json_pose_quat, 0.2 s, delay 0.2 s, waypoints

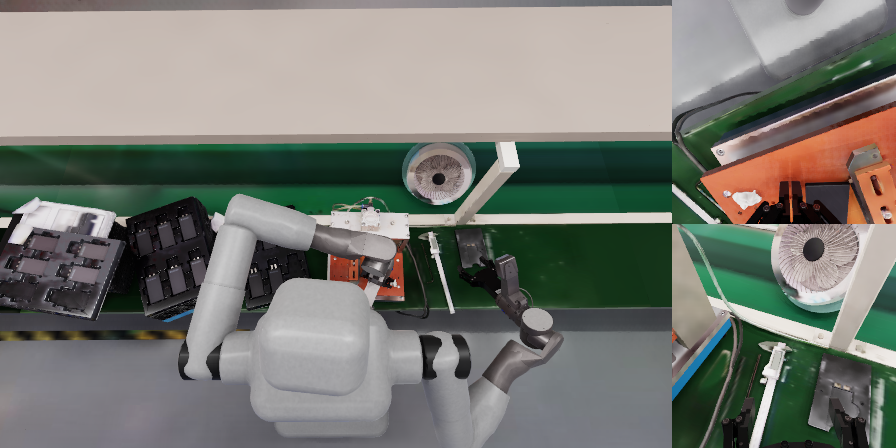R 263 -438 153, 76 32 -57, 38 -93 -1, 70. L 214 -152 130, -3 -4 -100, 41 91 -5, 2. Camera -7 -34 1206, 36 1 -93, 0 -100 -1
{"right": {"position": [0.263, -0.438, 0.153], "rotation": [0.095, -0.869, -0.167, -0.456], "gripper": 0.070}, "left": {"position": [0.214, -0.152, 0.130], "rotation": [0.010, -0.209, -0.978, 0.023], "gripper": 0.002}}

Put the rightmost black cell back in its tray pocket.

{"left": {"position": [0.245, -0.144, 0.136], "rotation": [0.009, -0.208, -0.978, 0.027], "gripper": 0.048}}
